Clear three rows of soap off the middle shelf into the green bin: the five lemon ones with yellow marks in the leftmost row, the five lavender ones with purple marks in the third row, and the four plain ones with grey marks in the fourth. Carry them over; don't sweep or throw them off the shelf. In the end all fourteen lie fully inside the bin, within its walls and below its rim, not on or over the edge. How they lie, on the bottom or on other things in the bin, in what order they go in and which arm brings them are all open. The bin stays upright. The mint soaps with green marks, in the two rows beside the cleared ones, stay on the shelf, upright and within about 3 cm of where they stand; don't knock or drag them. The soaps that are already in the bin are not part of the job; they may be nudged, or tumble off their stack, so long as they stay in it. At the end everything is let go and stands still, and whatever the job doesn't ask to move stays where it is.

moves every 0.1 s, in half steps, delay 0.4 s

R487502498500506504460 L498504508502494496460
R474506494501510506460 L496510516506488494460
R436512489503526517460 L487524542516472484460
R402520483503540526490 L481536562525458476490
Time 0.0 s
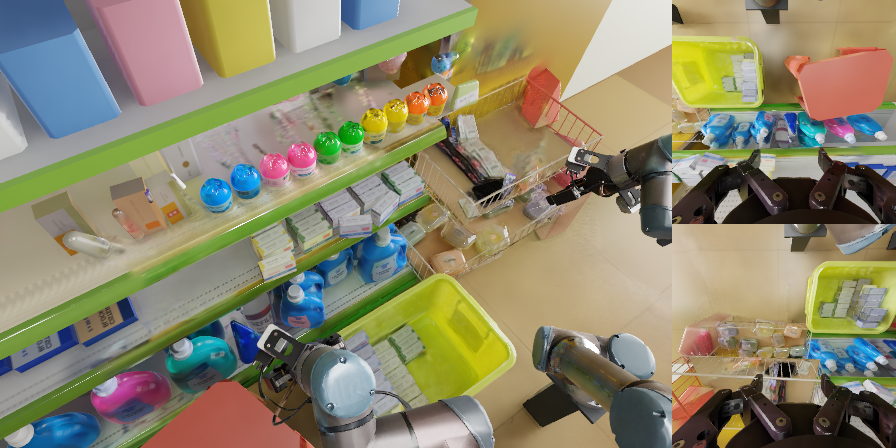C554 R642707423476588541415501447088 L480704320473587541415498448088

R363526475504556535466 L473548585535444468471
R335532471504566544482 L469558601540432461487
R316536466505574548500 L465564611545426458500
R306538464505578553500 L463568616546422455500
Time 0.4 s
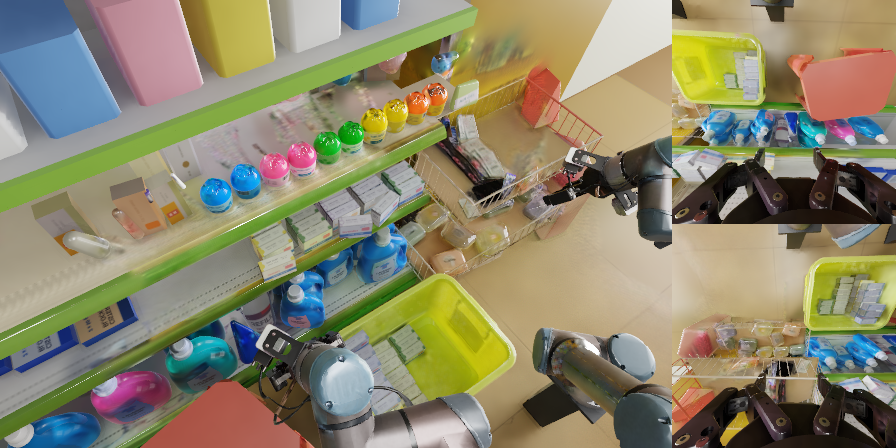C554 R638707423475587542413499451072 L480706322473587542418502444068

R301540468506582554500 L463570619547420454500
R298542471505584557500 L461570620549418453500
R302548481506586559500 L461570620549418453500
R303552492506586559500 L461570620549418453500
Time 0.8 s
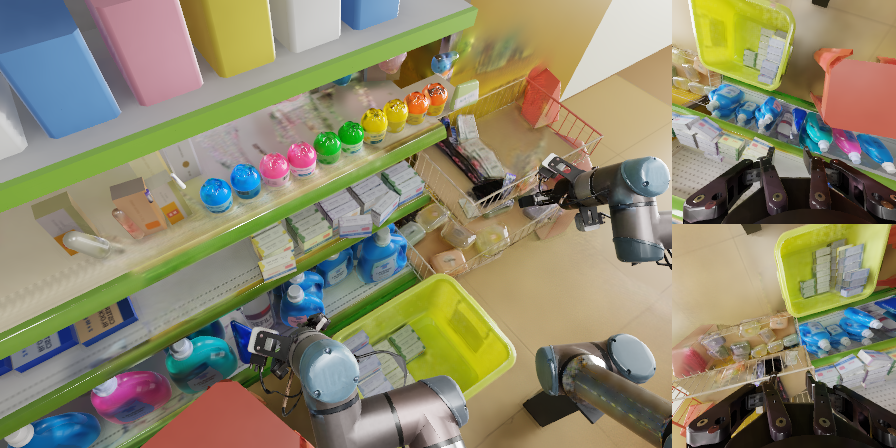C554 R621711420474582550404485475046 L476712334474583549437523426047

R312556507508588558500 L461570620549418453500
R322560520508586558500 L462570622549418453500
R336562540508586558500 L463568616547422454500
R349568555507584556500 L465564611544426456500
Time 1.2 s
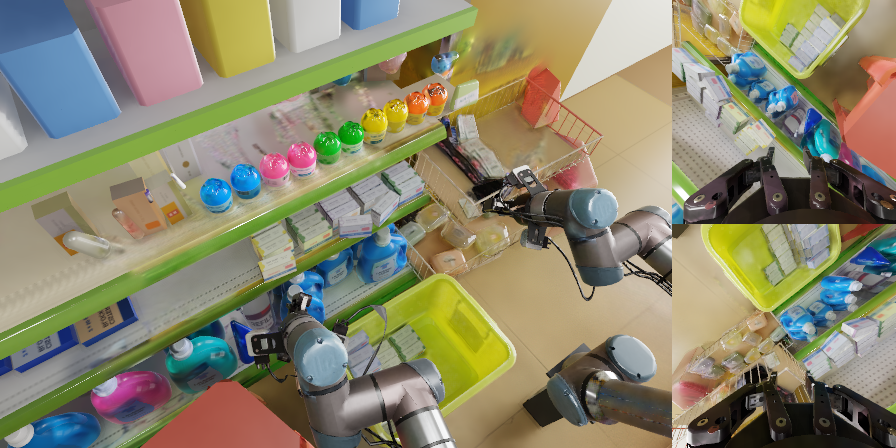C554 R598716417476576560407465506046 L472720348472578556471549417047

R367570570508578553500 L473554589537440465500
R384570579507574549500 L478542570528452472500
R410560573506560538500 L487528545519468482500
R435548563504546530500 L493518527510480490500
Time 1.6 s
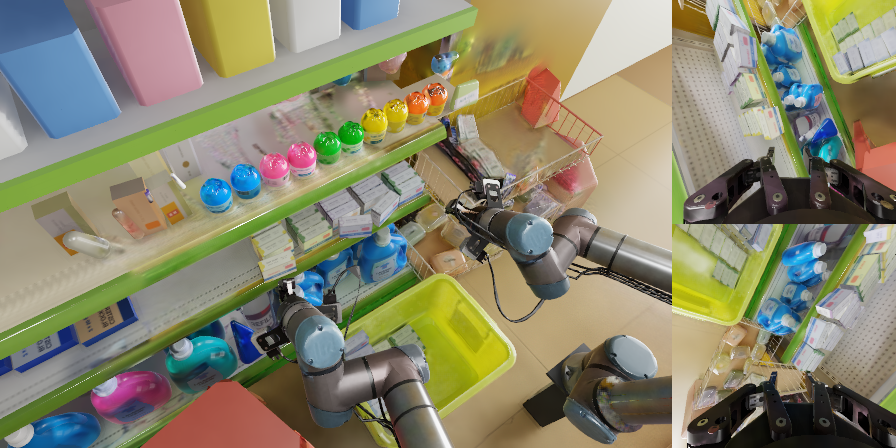C554 R577723420483569570426444537046 L467728363466572560510567426047

R458534543502530520500 L495510515506490494500
R476520526503518512500 L498506508
R486510515501510506500 L499502505
R492504507
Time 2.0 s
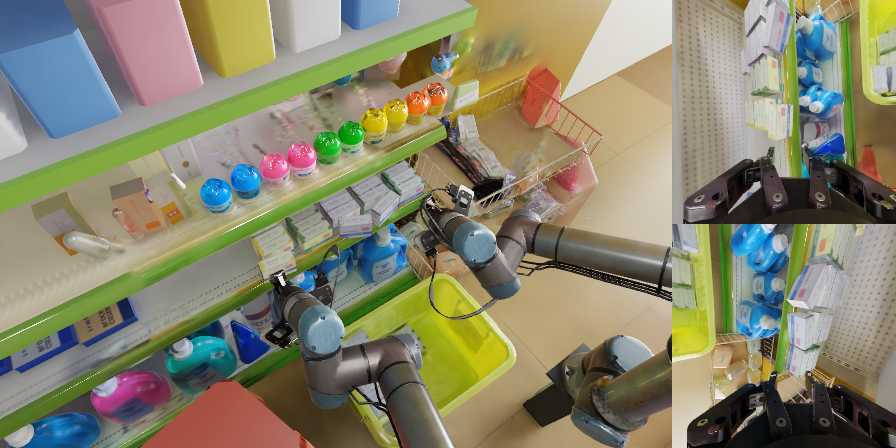C554 R563731429492565576453430554046 L464734372462569562533573440047

R495502503
hold
hold
hold
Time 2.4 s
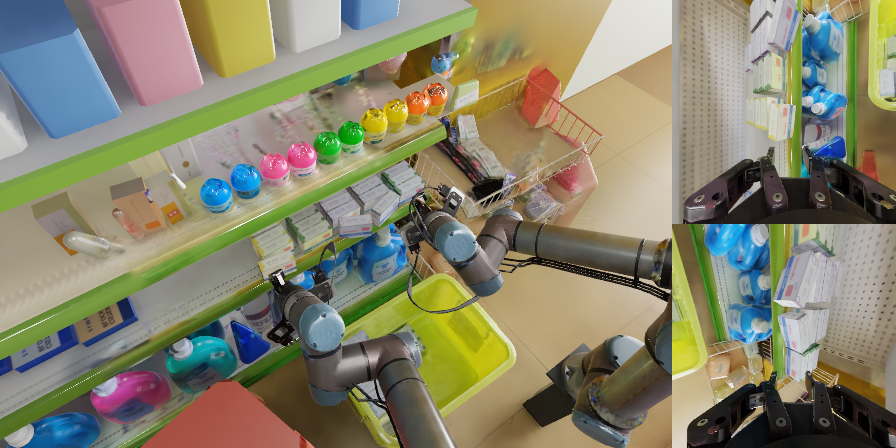C554 R559734433495564577463427558046 L464735373461568562537573442047

hold
hold
hold
R500502500500494504500 L508506502505504504500
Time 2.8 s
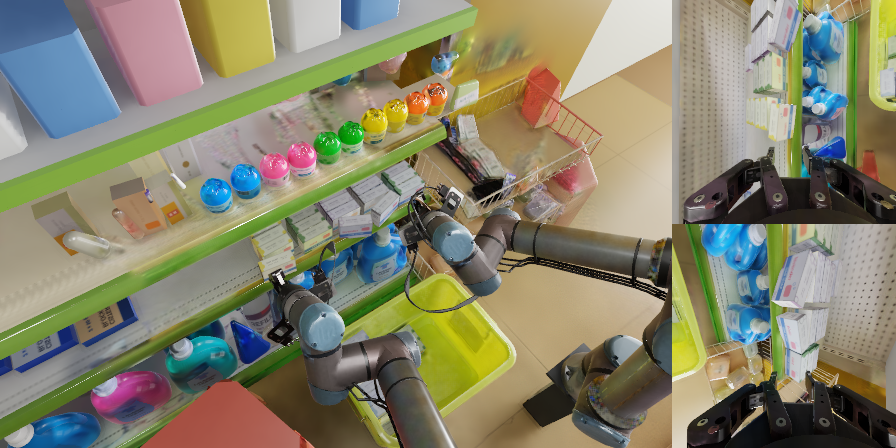C554 R558734433496563577464427558046 L463735374461568562537573442047

R497504499501490506500 L516514504511508507500
R493510495503476517500 L536530509527518514500
R488516495502464524500 L553546516538526522500
R482522492504448535500 L526554557534522519500
R477526488503438542500 L495558595525516515500
R476526486505432545500 L466560621515510510500
R475526485506430547500 L447562635507506505500
R452532521507446535500 L444548627
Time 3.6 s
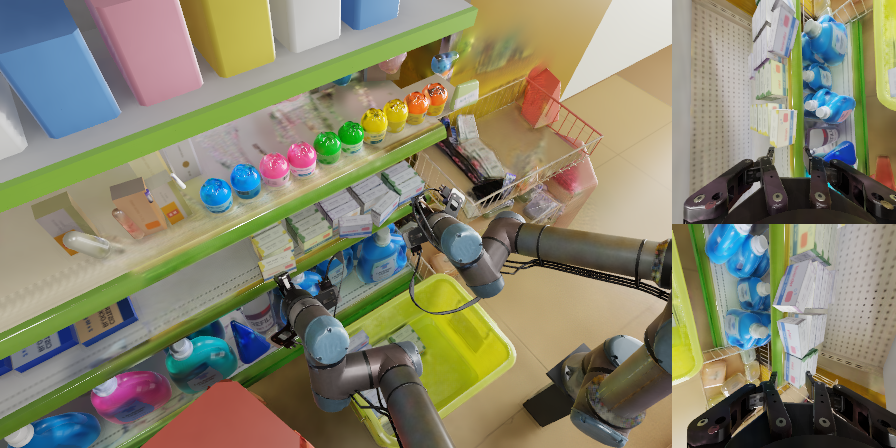C554 R557736433485563577463425554046 L467737375462560570529580447047

R428540556505464525500 L446540614
R411550586504480514500 L459526581
R398554608502490508500 L473516553
R411542593 L485508530
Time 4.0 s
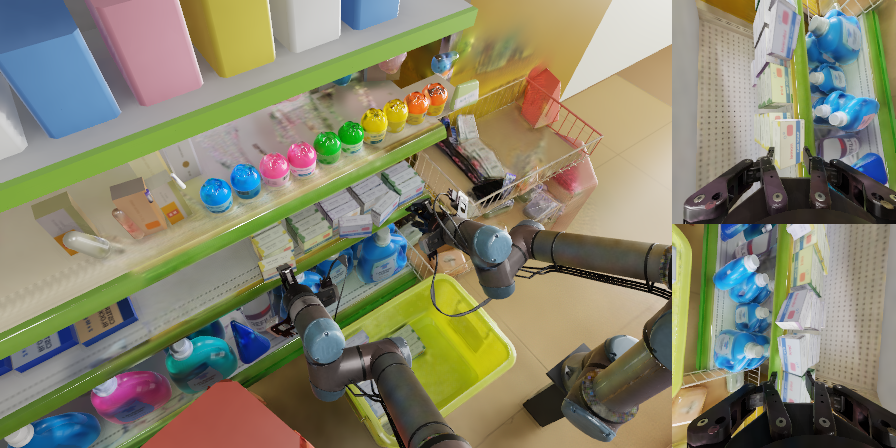C554 R554740432455556569464418544046 L465744388463552577522585453047

R425530574 L492504514
R443518556 L501510495
R453510543 L509516476
R469504530 L509522476
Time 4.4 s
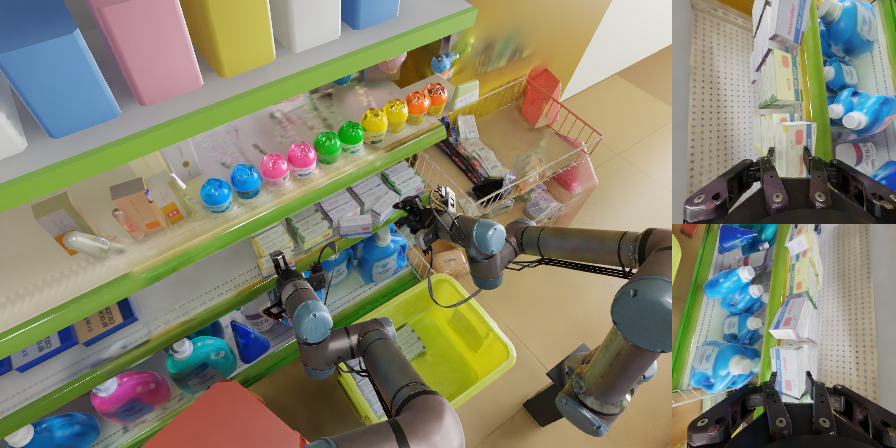C554 R544745440443551564466414538046 L459747399463551577521586453047

R482502520 L510528481
R510490490 L513512474
R535476461 L518506464
R560466433 L526508446
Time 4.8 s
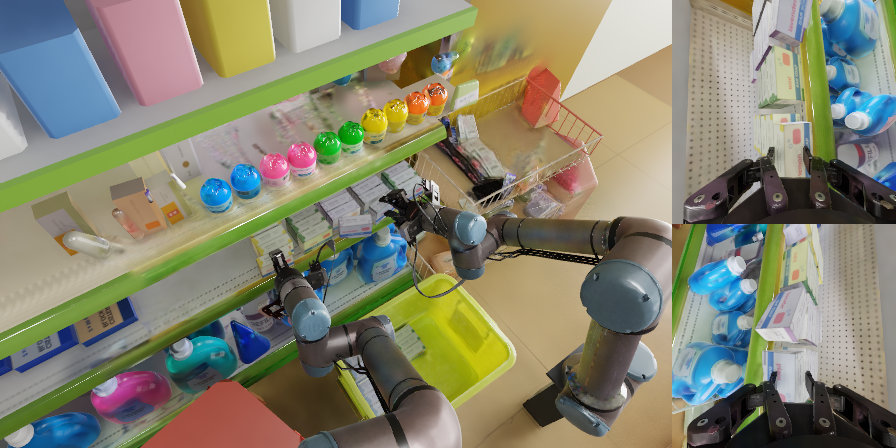C554 R536748448442550564467414538046 L459749400463551578521586453047

R581456412 L533512430
R589460414 L531510434
R591466422 L525508444
R569478444 L513498471
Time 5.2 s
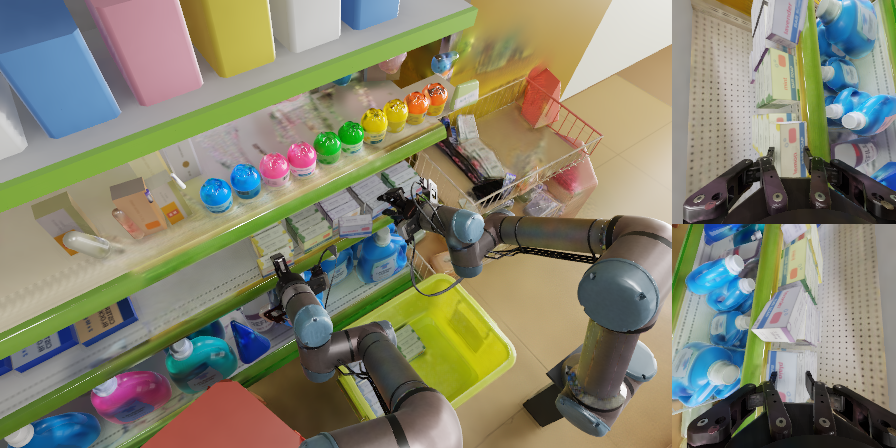C554 R536747448442551564467414538046 L460749398463550578521587454047

R549486465 L501484495
R527492479 L493478516
R516496491 L487474529
R509498495 L487484529
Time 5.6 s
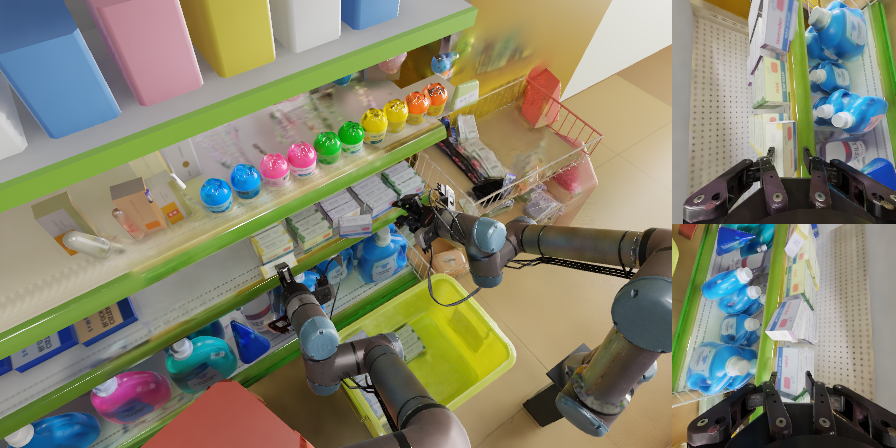C554 R546742438442550564467414538046 L463750391463551578521586454047

R503500498 L487498526
R502500499 L494514510
L502526496
L506528487500500500460
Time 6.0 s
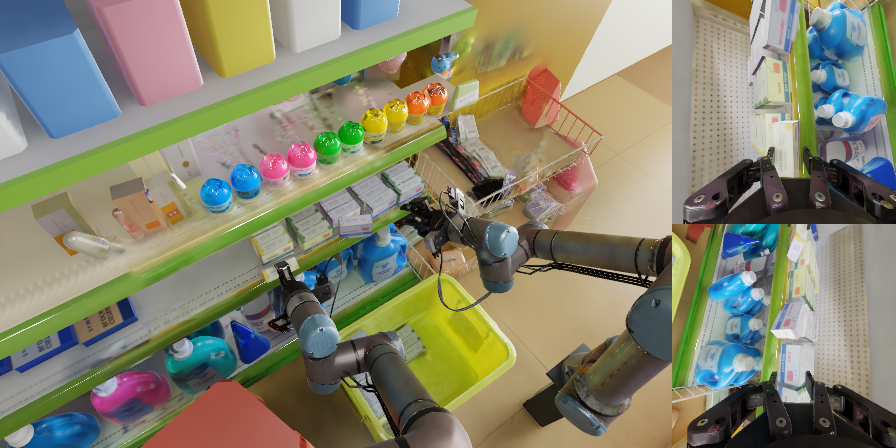C554 R550741434442550564467414538046 L463748392463551578521586453047

L508526482500500500460
L507520484500500500460
L505512488
L506492487500500500466
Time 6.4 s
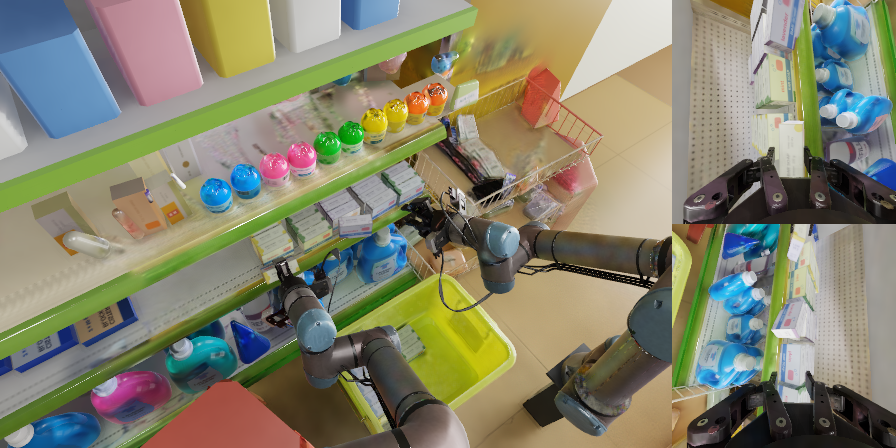C554 R551741434442551564467414538046 L462748394463551578521586453047

L509476483500500500466
L527450452499500498466
L545428423
L584452398503490489490
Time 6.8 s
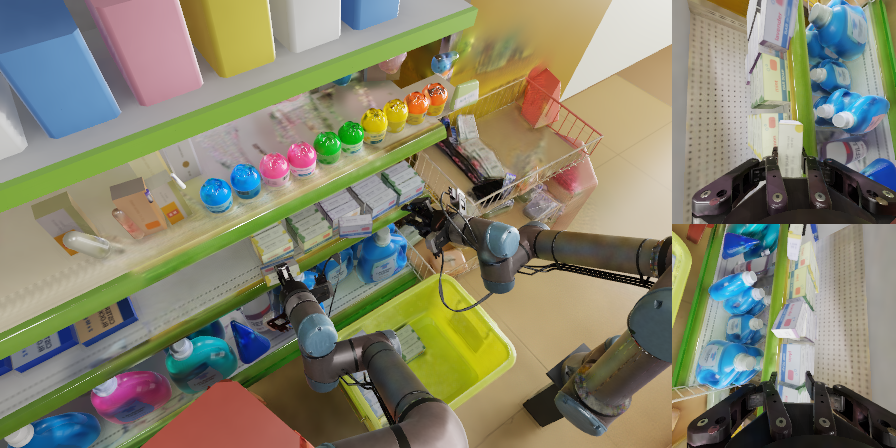C554 R551741434442551564467414538046 L462751393463551578521586454034

L616482382504480479490
L642534402508462463490
L657574423510450450490
L661604451514440441490
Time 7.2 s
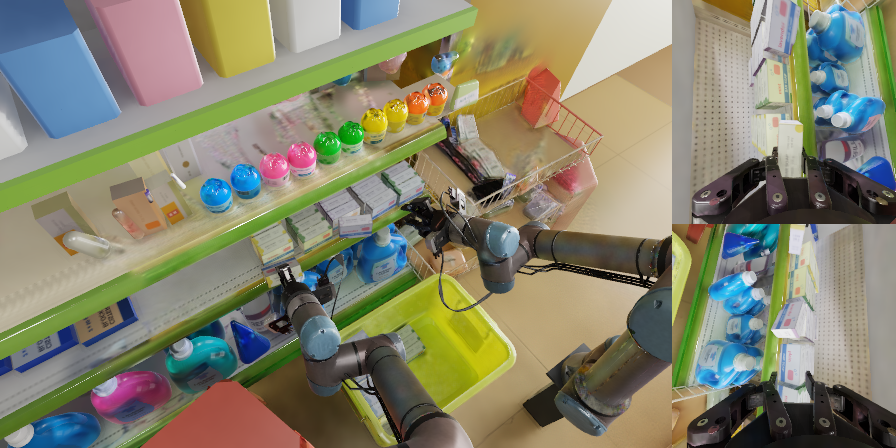C554 R551741434442550564467414538046 L465746389463551578522586453034

L662618468516434435490
L662626480516430433490
L662630485515428431490
L661632487515428431490
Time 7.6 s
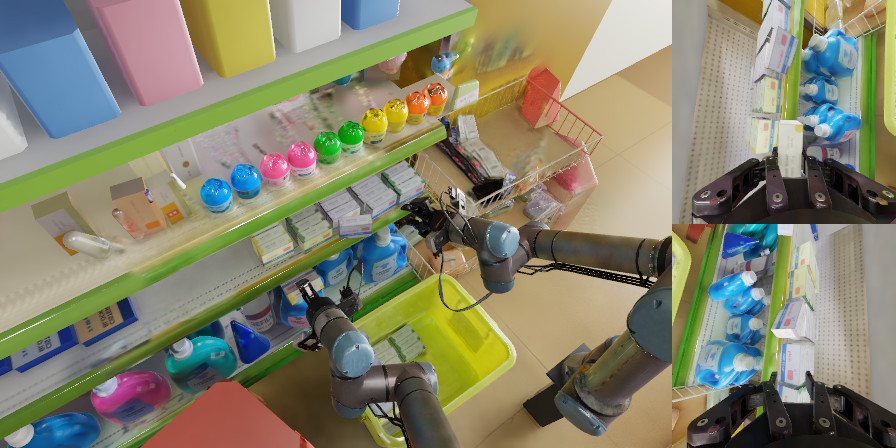C554 R551741434442550564467414538046 L481748378461555574539583460034

L662634489515428431490
L664634488517428430490
L665636490517428430490
L656630490516430433490
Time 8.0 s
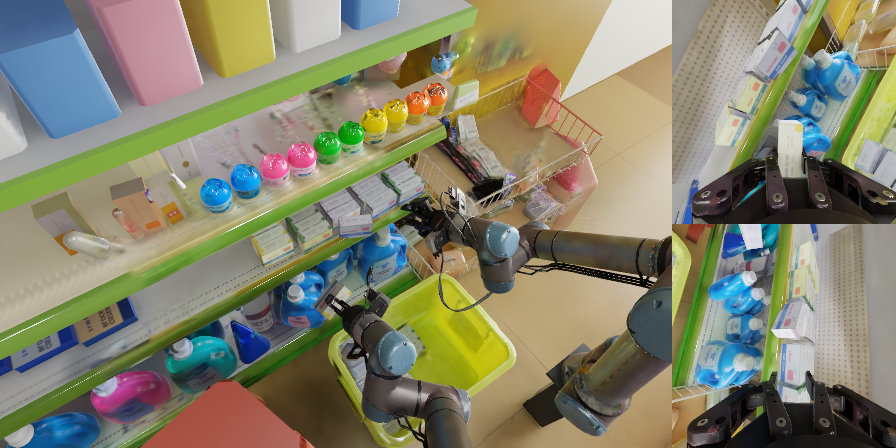C554 R551741434442550564467414538046 L500762376458562566570569480034

L649624490514434436490
L621598493512446449490
L595578493509458460490
L560550493506472474490
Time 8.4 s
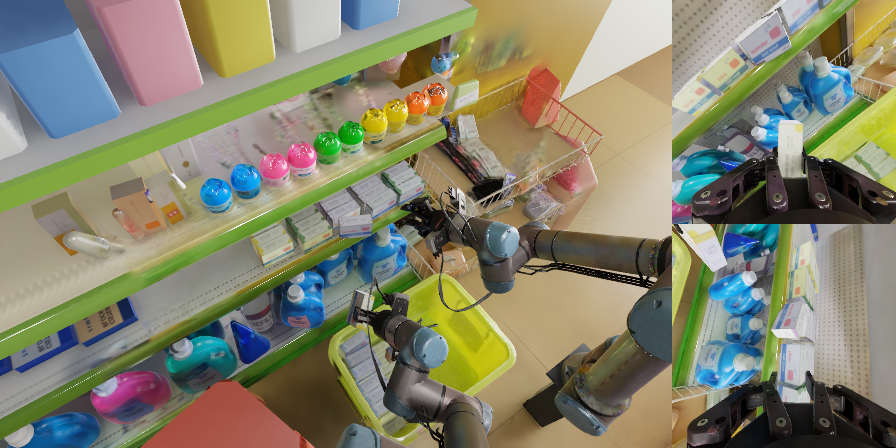C554 R551741434442550564467414538046 L520779375459571558589545508034

L535530493503484485490
L518516494502492492490
L507508496
L502502496
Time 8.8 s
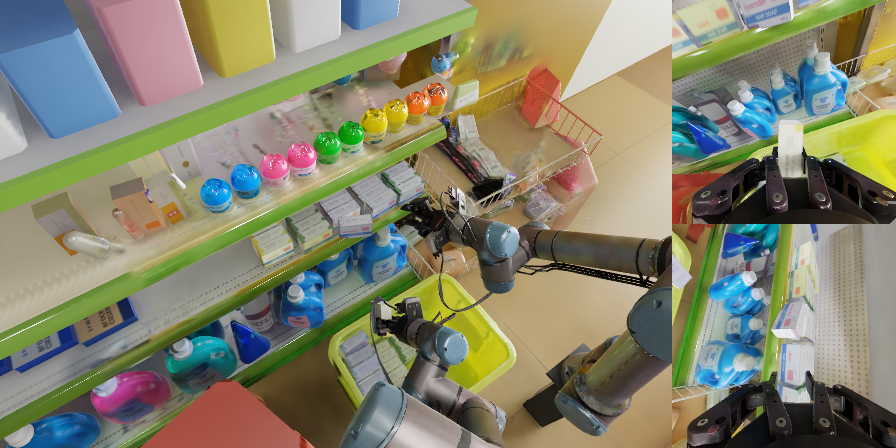C554 R551741434442550564467414538046 L536791375463577552592523532034

hold
hold
L498500497
hold
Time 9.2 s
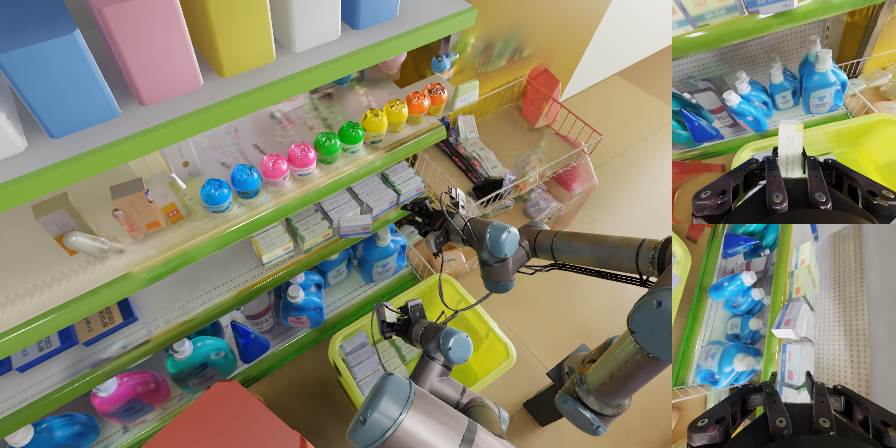C554 R551741434442550564467414538046 L539794375464578551591518537034

hold
hold
hold
hold
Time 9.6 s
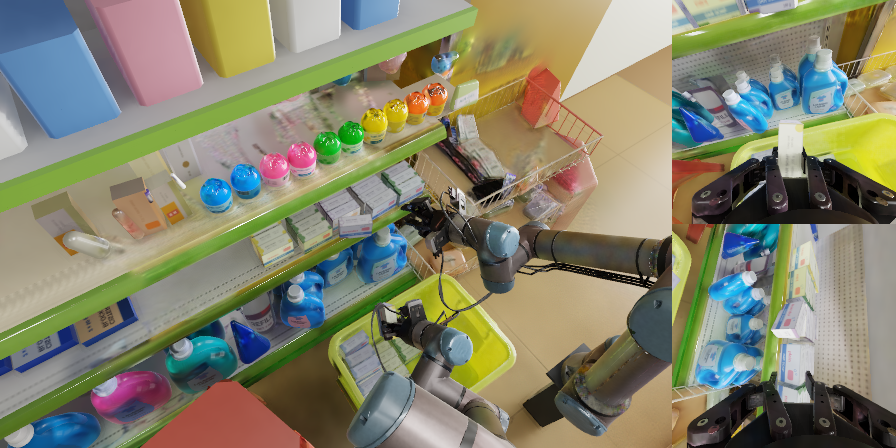C554 R551741434442550564467414538046 L539794374464578551591518537034

R468514532498498504500 L504508500497500495490
R433528564492496507500 L509514499497498488490
R411542589492496509500 L521538500493494467490
R400550602491496512500 L532558500488492451490
R418554582492496509500 L546588499482488434490
R438552561493498508500 L556610497479486420490
R464542534496498505500 L563640498474482416490
R485530513 L568664498470480413490
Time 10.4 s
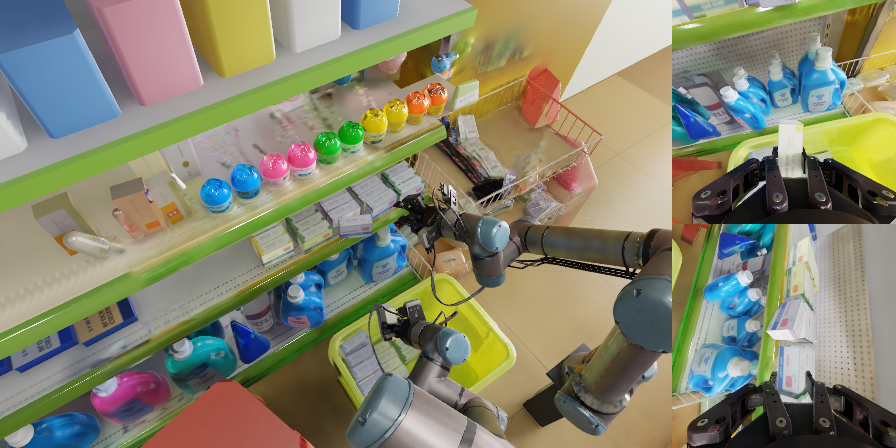C554 R544743440440551562468414539046 L540796374468580550592513537034

R506514490 L561688497465480435490
R521504469 L552706498462480458490
R535506449 L535720496459484494490
R546510436 L520728495456488523490
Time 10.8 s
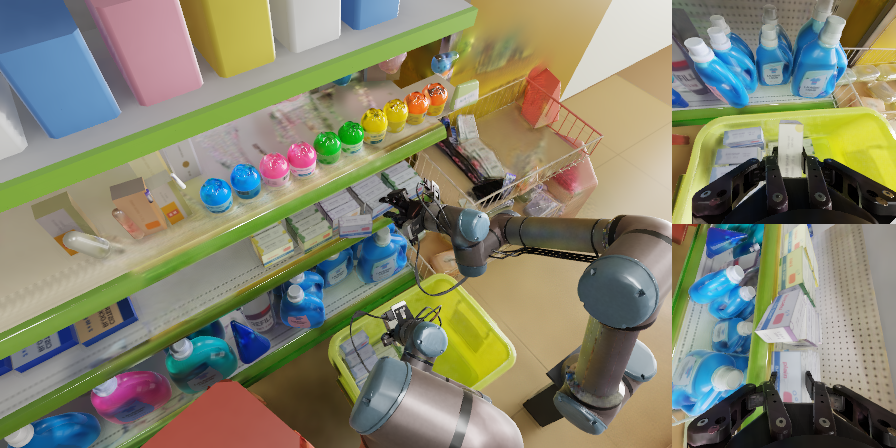C554 R536749448437550560471414541046 L546809374492591542590489542034

R541510444 L509728495460492539490
R533506453 L503726494463496544490
R516494479 L499670494474498536490
R500480500 L499616494484500523490
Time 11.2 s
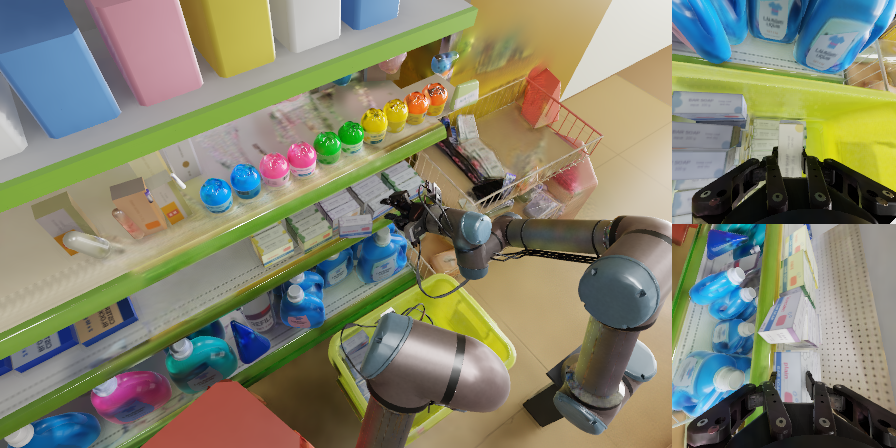C554 R538749445437549560471413541047 L553832374508596527583479552034

R486474520 L497566495489500513490
R477474532 L498534497495500507490
R477486532 L499516498498500504514
R479498528 L501508497498500501512
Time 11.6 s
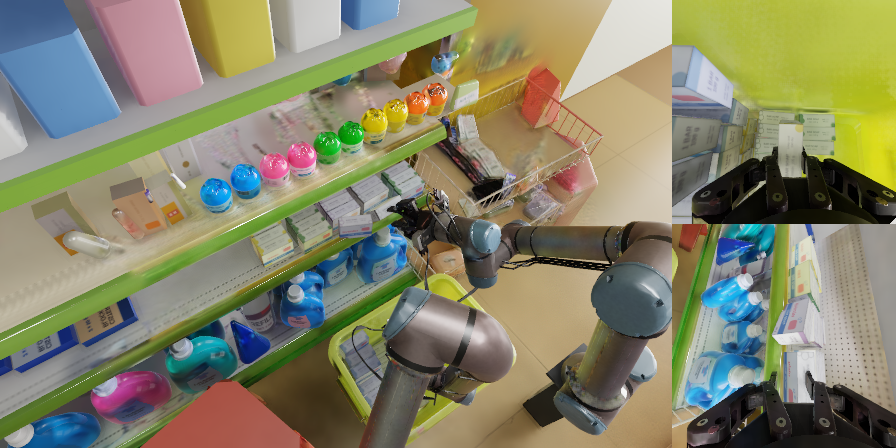C554 R542750440437550559471414542046 L553857373492599513583500556034

R490514515 L502488499502500499512
R501526502 L502470499506500499512
R506528494500500500460 L500420500519502496512
R508528491500500500460 L499374503528504493500
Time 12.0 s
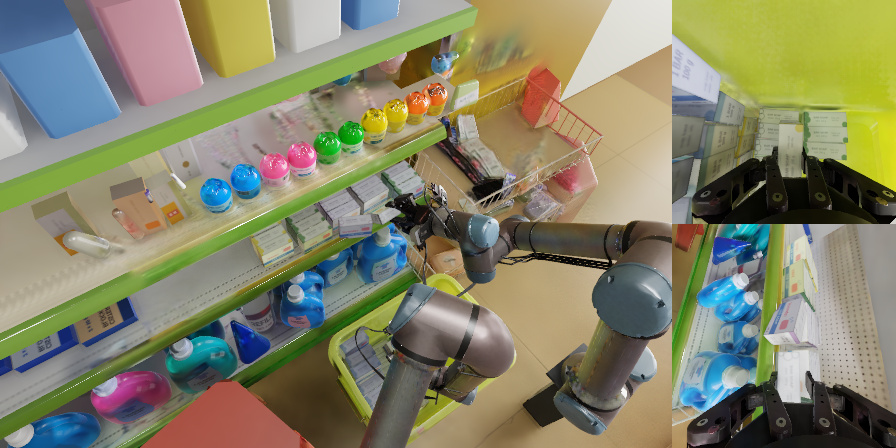C554 R540747442437550559471414542046 L553863373487599510583505555034

R507520492500500500460 L493326504536508495500
R504512495 L484292505542512497500
R507490492500500500462 L466272506540522505500
R509472488500500500465 L449262504538528513500
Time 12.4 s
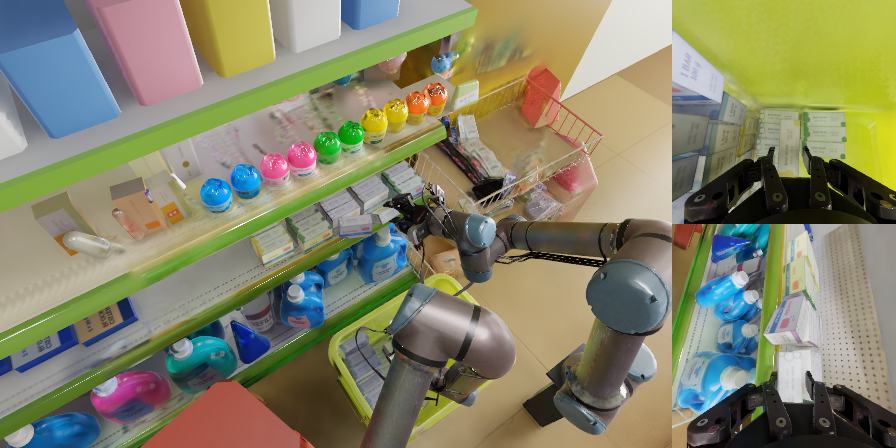C554 R539749443437550559471414542046 L553860373488598512583504555046

R531448454500500500465 L424264505529540527500
R552428422500500500465 L403270503522546538500
R581456381497488490490 L379282503512556553500
R604490352494476478490 L363294503506560561500
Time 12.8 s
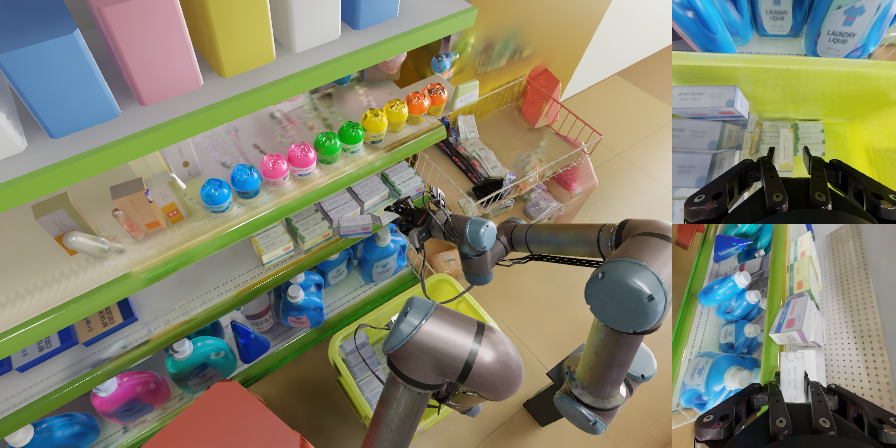C554 R540751442437550559471414542035 L552837374489595528586495551046

R613538349490458462490 L353308502499564570500
R615576355486444448490 L347320503495566575500
R612604366484434440490 L345328504494566577500
R608618375481426435490 L343330505492566578500
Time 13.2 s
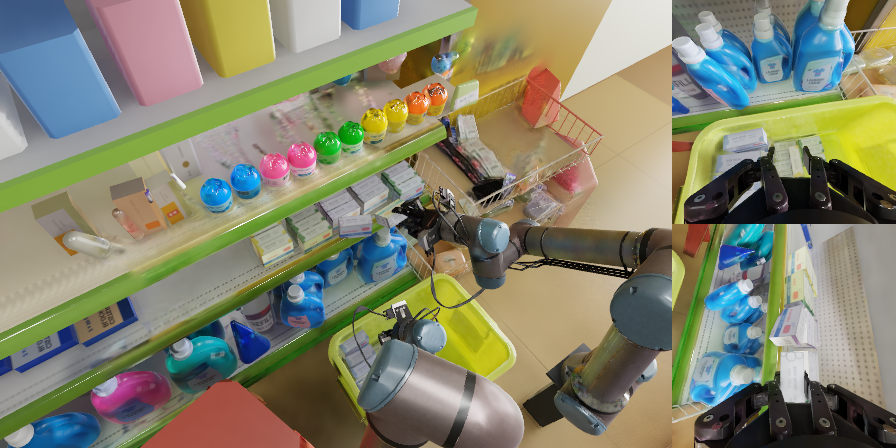C554 R546744434437551558469415542035 L541810375482590540594504533046

R606624381480424433490 L343332505492566578500
R607626382479422431490 L343332505493566580500
R607626385479422431490 L345334507495566579500
R607626385479422431490 L345332507495568579500
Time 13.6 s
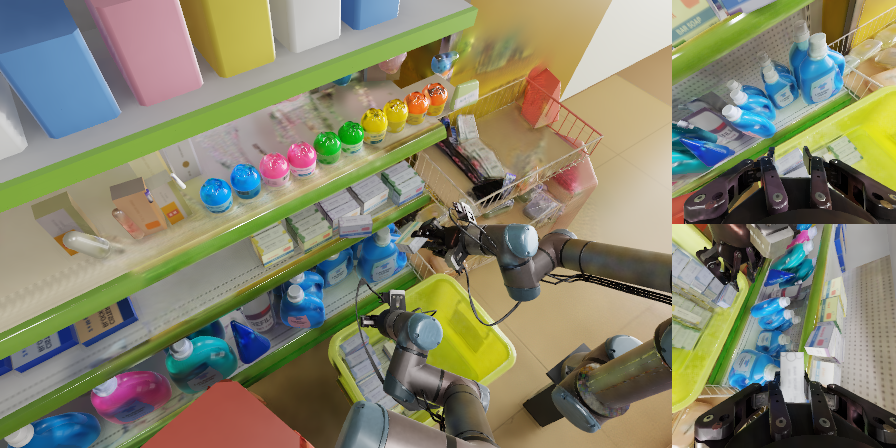C554 R559751417438567542445425537035 L523788376468583546594533507046

R604620391480424433490 L341332513495568579500
R599612396481426435490 L336332521495568579500
R581590416485440446490 L341352544496560569500
R566572434488452459490 L344370565497552559500
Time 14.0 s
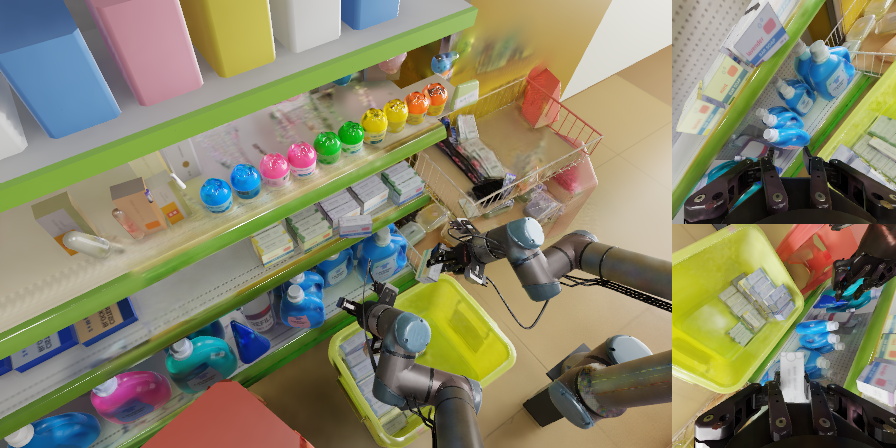C554 R572767402451586518417448520035 L505769377457572555576561481046

R542546457491468473490 L373408569499536542500
R525528476495480484490 L400438567500524528500
R514514488498490492490 L436464549502512515500
R506506494500494496490 L461480529502506508500
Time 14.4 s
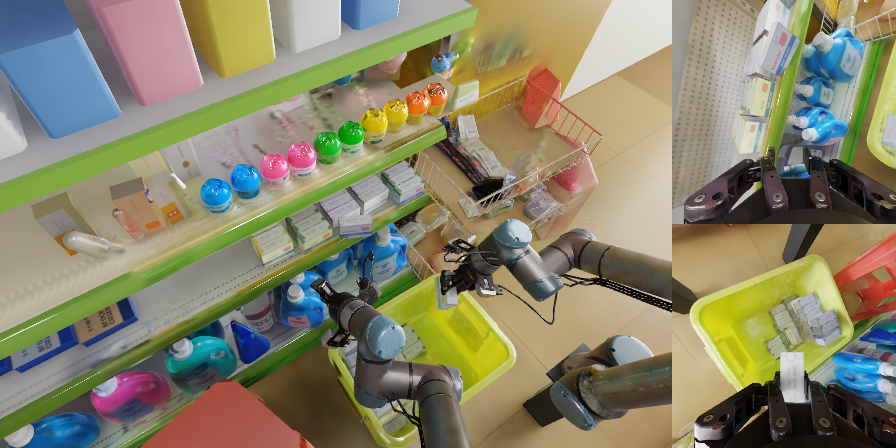C554 R584781390473596499404473496035 L486750380453559566546580461046

L480488517
L490492506
L494494501
L497496499
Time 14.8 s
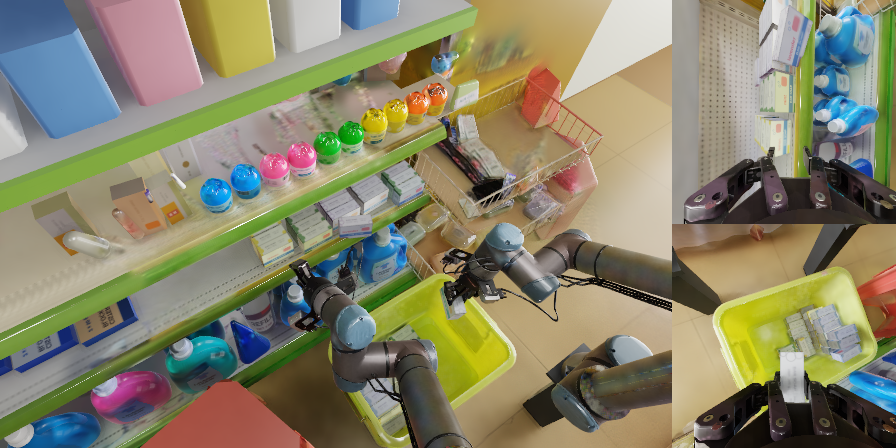C554 R588785386482598494403482487035 L473741389454553571529585456046

L499496498
hold
hold
hold
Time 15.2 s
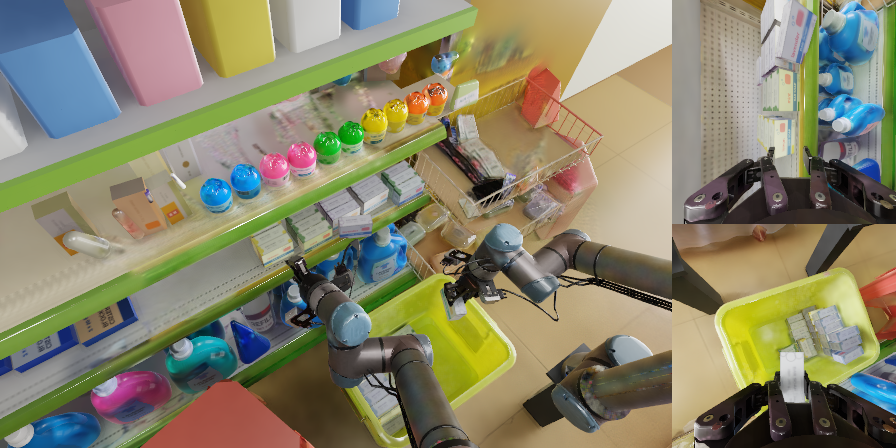C554 R588786386483598494403483486035 L471741390453552572528586456046

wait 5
R506514494498496497490 L472516544498504501500
R512526489498492492490 L444530588498506501500
R530566471494480482490 L425544618498508501500
R546602455493468472490 L414552631500508500500
R560644440491460464490 L428554607500506500500
R568672430489452458490 L445554580
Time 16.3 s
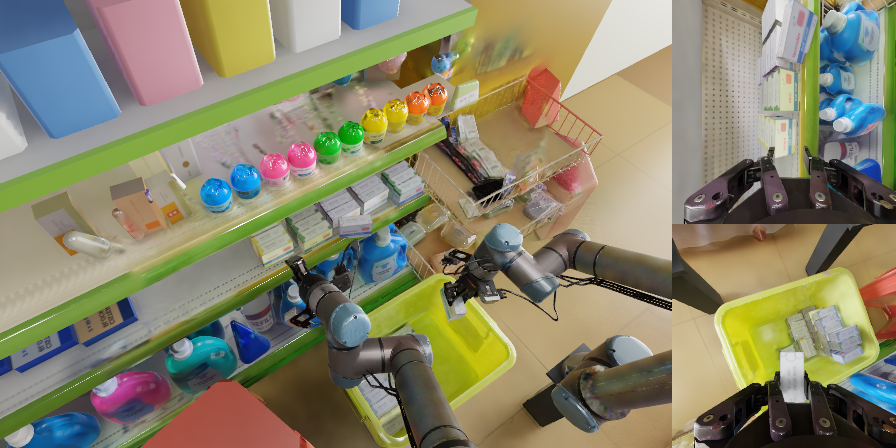C554 R588786386483598494403483485035 L471740391454551572528586457046

R570694429489452458490 L469544546
R569708432488454459490 L484532521
R560718440489460465490 L504516491
R553724448491466468490 L516504468
